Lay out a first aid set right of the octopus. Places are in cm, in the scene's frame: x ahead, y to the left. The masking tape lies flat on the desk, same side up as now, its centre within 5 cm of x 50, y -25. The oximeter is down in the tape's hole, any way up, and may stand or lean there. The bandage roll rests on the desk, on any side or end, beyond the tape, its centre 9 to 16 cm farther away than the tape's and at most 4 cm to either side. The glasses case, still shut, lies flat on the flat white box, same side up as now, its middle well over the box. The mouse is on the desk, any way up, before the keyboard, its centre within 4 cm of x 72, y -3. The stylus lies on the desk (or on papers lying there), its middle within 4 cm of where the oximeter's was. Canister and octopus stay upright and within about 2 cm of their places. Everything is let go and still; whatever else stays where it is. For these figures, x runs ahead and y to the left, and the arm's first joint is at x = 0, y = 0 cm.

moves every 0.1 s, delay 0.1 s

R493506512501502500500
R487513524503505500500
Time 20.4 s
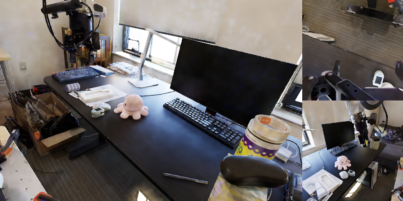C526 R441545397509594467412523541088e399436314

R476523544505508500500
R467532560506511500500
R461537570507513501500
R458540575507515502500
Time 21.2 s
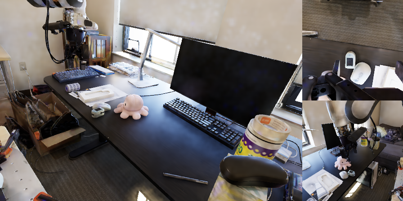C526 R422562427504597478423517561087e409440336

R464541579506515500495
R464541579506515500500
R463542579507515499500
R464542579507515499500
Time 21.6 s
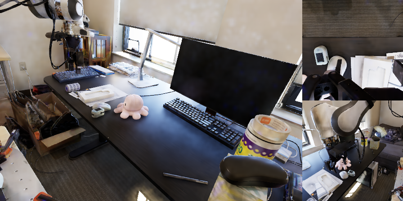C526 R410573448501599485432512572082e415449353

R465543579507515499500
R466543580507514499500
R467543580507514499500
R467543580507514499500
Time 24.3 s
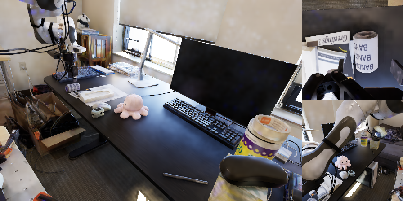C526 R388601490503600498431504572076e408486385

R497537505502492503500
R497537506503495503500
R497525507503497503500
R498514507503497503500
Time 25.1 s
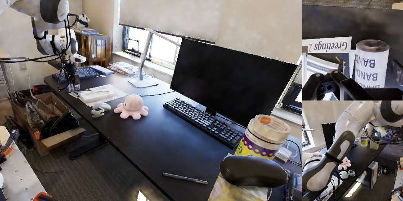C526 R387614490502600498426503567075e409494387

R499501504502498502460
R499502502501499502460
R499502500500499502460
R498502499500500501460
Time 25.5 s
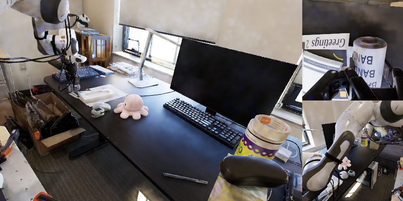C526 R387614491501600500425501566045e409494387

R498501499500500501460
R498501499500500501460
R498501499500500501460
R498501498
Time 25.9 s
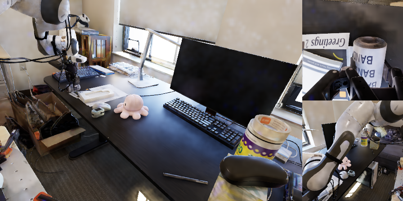C526 R387614492501600500424501565043e409494387

R498500498
R498500498
R499500498
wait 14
R502479498
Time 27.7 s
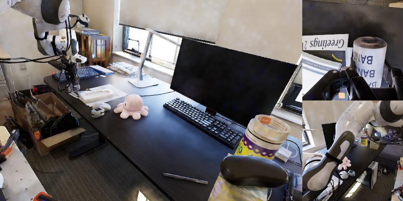C526 R387615491500600500424500565043e410493387

R504458497
R515435491
R525416485
R542415472
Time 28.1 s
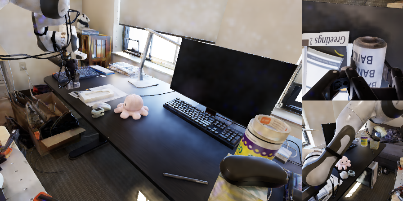C526 R388607491499600501425499566043e411488385

R555421461
R566440451
R572456445
R575471443
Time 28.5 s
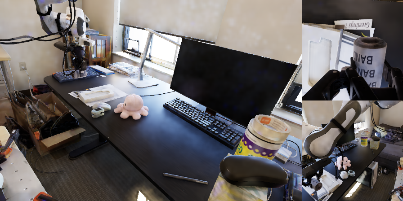C526 R404586483499600500425499566043e418471375

R574480445
R573486448
R572488451
R572487453
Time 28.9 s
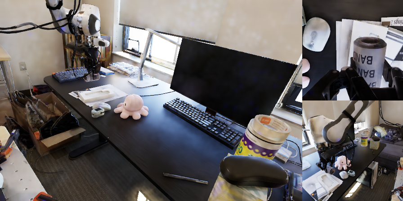C526 R431584464499600497425501566043e425459362

R573486456
R574485457
R575485459503499498490
R575485460503499498490
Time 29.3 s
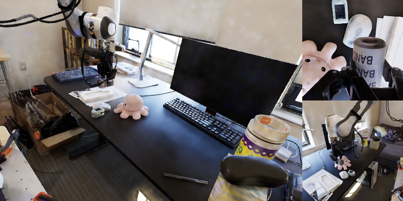C526 R452583450499600497425501566043e430454354

R575486461503499498490
R575486462503499499490
R576486463503498499490
R577486464502498498490
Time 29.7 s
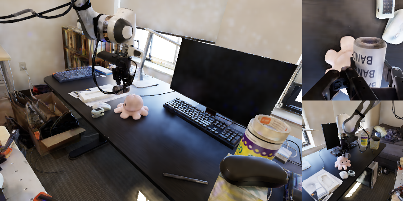C526 R474583434498600497426501567044e434451347

R578486465502498498490
R578487466503498498490
R579487467503498498490
R582487469503498498490
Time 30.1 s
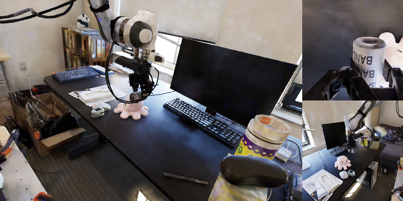C526 R499583416499600497426501567044e440451340

R585487471502498498490
R586493472
R586500472
R584512473
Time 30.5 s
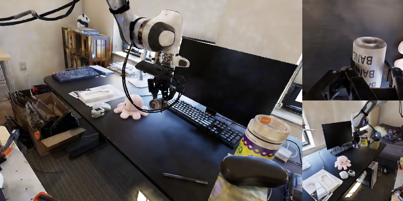C526 R522581402501600499425501567044e446453336

R582522475
R572533482
R563541488
R551549497
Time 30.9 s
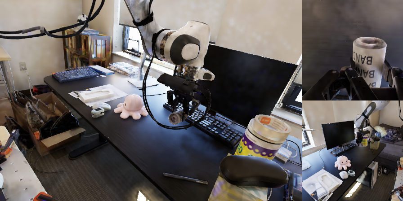C526 R539588391500600499426501567044e455459335

R544554503
R536554509
R530551511501498498490
R525541512501498497490
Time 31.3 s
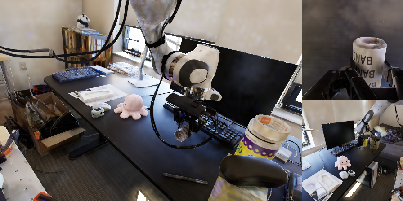C526 R545604387497600499426499567044e464470337

R523532512501498497490
R522518512500498497490
R521507512500498496490
R521500511500498496490
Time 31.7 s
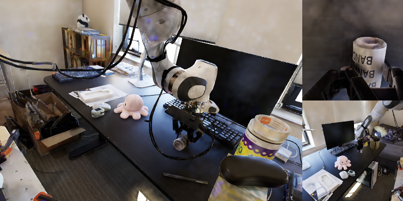C526 R547614387497600500426498567044e469477338

R519500510500498496490
R518500510500498497490
R518500510500498497490
R516500509499498497490
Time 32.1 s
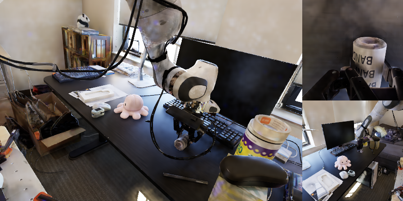C526 R548614388497600500426498567044e469477338

R513500507499498497490
R508500505
R504500502
hold
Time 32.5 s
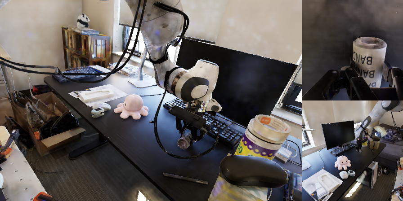C526 R551614390500600500424500565044e470480339

R499499498
R498499498
R498499498
R498499498
R498499498
R498499498
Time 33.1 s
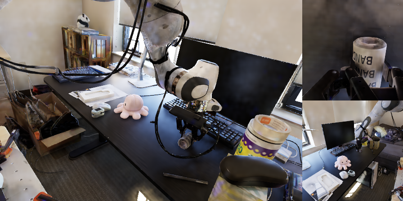C526 R552615391501600500424500565044e470480340

R498499498
R498499498
R498499498
R498499498
R498499498
R498499498
R498499499
R498499499
R498499499500500501522
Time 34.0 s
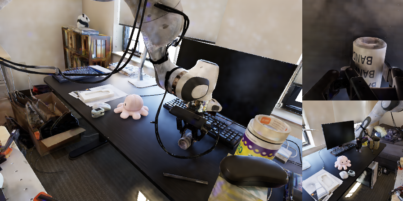C526 R552615390501600500425501566044e470480340

R498499499500500501522
R499477499500501501522
R501455501501502500516
R503429501501503499507
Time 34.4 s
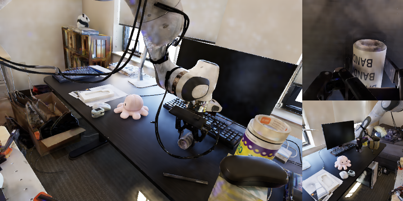C526 R551614389499600498425501566063e469479339

R504411500501504499500
R503403497502504500500
R503403494503505501500
R507407490504505501500
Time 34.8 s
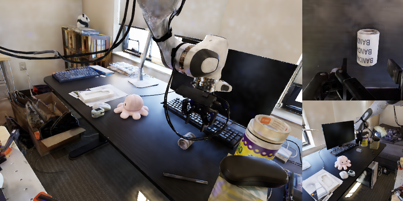C526 R555587388501600496427503568067e463467336

R512412488504505501500
R523419484504504501493
R533425481505504501493
R547442473505503501490
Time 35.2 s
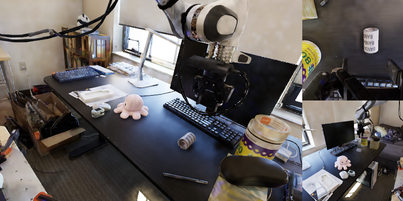C526 R560561381501600495432504573059e458460332

R559456467505502501495
R567472463505501501491
R574483463506501501495
R570492471506501501494
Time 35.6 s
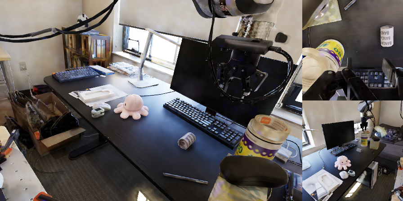C526 R572548367501600494435505576051e461462328

R564497478506500501500
R547501493506499501500
R532502505507497500500
R521502512507497499500
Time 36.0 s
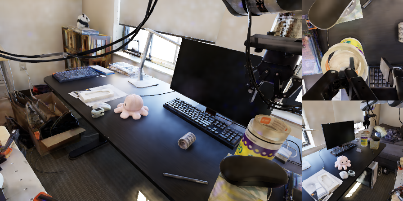C526 R586546357499600494438504578047e471474327

R514501513506497499500
R509499512506497499500
R507499512506497500500
R507499510505497499500
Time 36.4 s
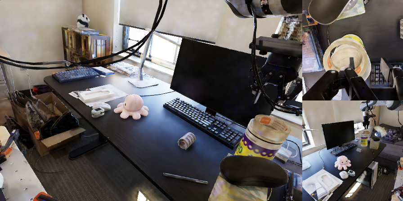C526 R589547358499600496437502578047e474478327

R506498507503498499500
R505498503
R502498501
hold
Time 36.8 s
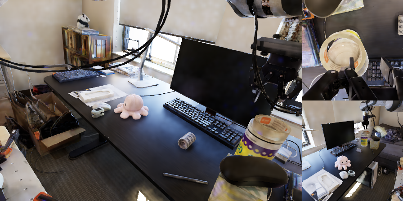C526 R590547360500600499436500576047e475481328

hold
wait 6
R502511503
R505522505
R505533505
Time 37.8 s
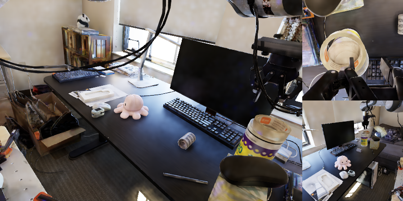C526 R590547360500600500436500577047e475481327

R506540505
R507540504
R507537503
R505524502
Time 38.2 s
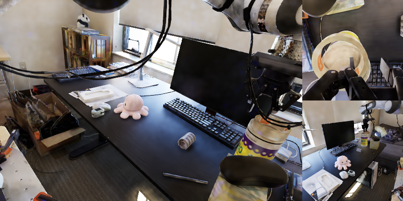C526 R591559361498600500435498576047e477485328

R505513502
R504505501
R505501501
R504501501500500497460
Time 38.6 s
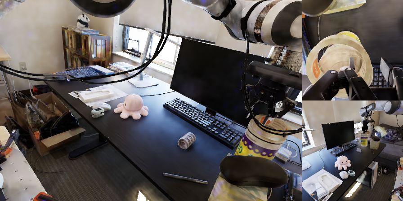C526 R591562361498600500435498576047e477486328

R504501501499500497460
R502502501499500498460
R500501500499500499467
R499499499499500500476
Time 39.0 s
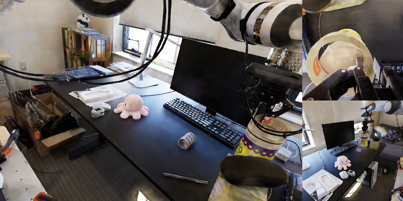C526 R592563362500600501435499576015e477486328

R499498499499501500486
R499499499499501500490
R498500499499501500490
R499500499499501500490
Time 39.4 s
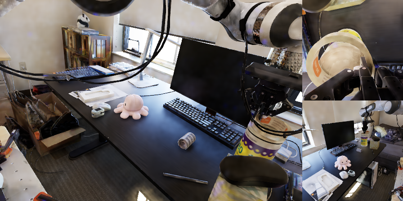C526 R592563362500600501435499576011e477485328

hold
hold
R490487500
R479474502
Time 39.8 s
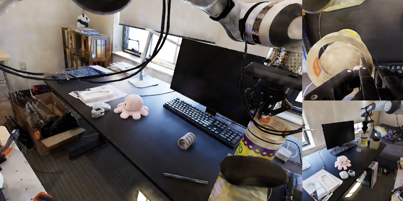C526 R592563362500600500436500577011e476484328

R457472507
R458477506
R439483509
R425493510
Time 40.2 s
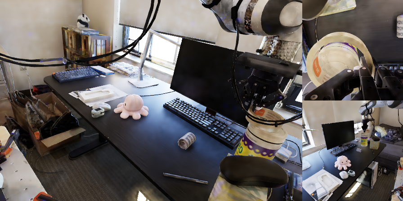C526 R584557364500600500436500577011e470473328

R412501512
R403509514
R398516514
R401531512
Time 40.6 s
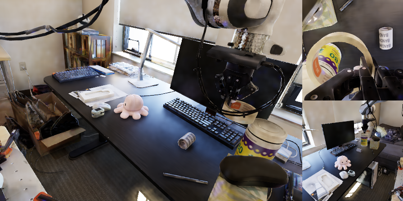C526 R563557368500600499436501577011e456457327

R409539512
R427545510
R442549510
R460550509
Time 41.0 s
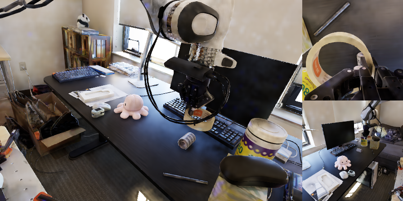C526 R537570371499600498436501577011e444448326

R473551510
R484552510
R493555511
R500559512
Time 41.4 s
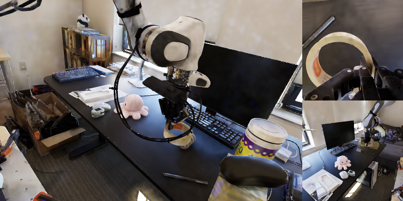C526 R525586371499600499436500577011e444448328

R505562512
R510557511
R513552511
R516542511
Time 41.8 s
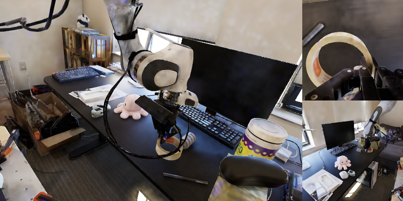C526 R521603371499600499436500577011e451454331

R518534511
R520522512
R520512512
R520506512
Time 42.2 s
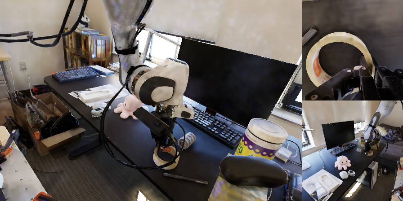C526 R520613371498600499436500577011e457460333

R519503512
R518502511
R517503511
R516503510
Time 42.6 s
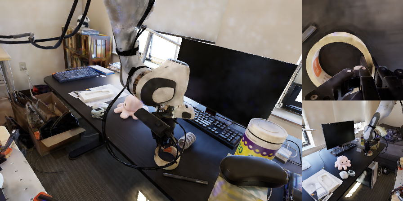C526 R522613372499600500436500577011e458461334

R512502507
R508501504
R504500501
hold
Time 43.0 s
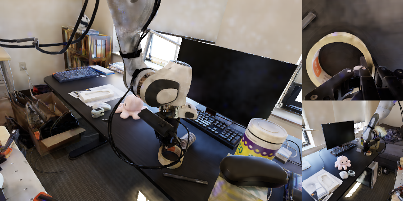C526 R525614374500600500436500577011e459463335

R498498499
R497498498
R497498499
R497498499
